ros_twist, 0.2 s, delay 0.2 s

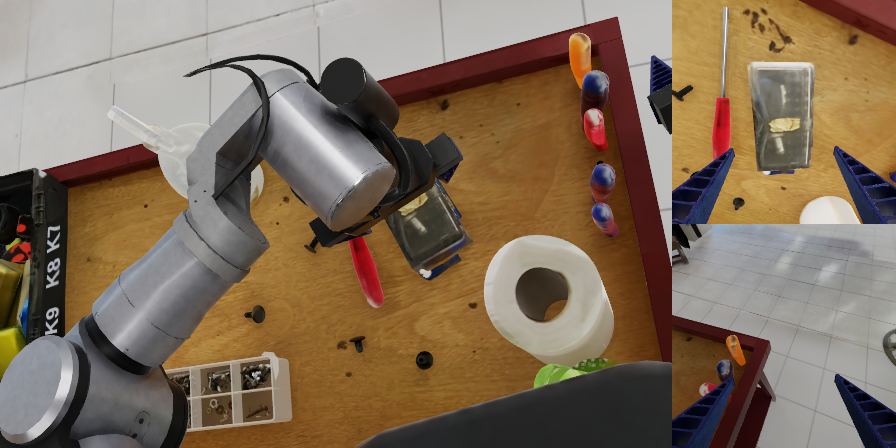R 439 -220 166, 81 12 -58, 15 -99 0, 103. L 424 110 83, 17 3 -99, 22 -97 1, 100. Camera 131 -71 860, 34 30 -89, -24 -89 -39

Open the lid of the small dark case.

right_twist: {linear: {x: 0.000, y: 0.000, z: 0.000}, angular: {x: 0.00, y: 0.00, z: 0.00}}
right_gripper: {position: 0.103}
left_twist: {linear: {x: 0.003, y: -0.001, z: -0.041}, angular: {x: 0.03, y: -0.13, z: 0.01}}
left_gripper: {position: 0.100}
